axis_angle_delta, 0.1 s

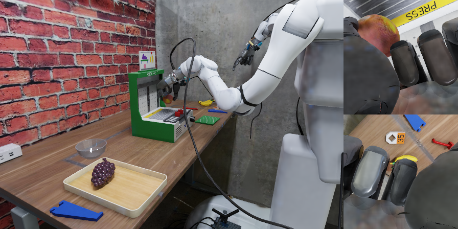R 319 -529 325, 30 49 -82, -27 87 42, 94, tips -33 -104 249, -34 -216 249, -3 -137 150, 18 -140 143, 34 -152 127. L 593 -35 168, 9 -25 -96, 93 36 0, 56, tips -51 134 240, -52 202 240, -19 146 142, 0 150 132, 19 159 122. Camera 42 970 418, 45 -85 -28, -88 -47 0

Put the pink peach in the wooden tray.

right position: 0.0 0.0 0.0
left position: -0.5 1.2 0.1; rotation: -0.17 -0.97 0.15 0.3; gripper: 1.3
